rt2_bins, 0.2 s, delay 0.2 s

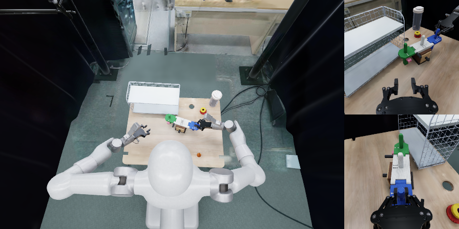R 431 -168 145, 22 84 -49, 96 -27 -2, 16. L 364 195 216, 62 -63 -47, -71 -70 0, 31. Camera -17 -4 1415, 38 2 -92, 3 -100 -1

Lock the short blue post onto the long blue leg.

0 128 128 128 127 128 129 255 128 128 128 128 128 128 141
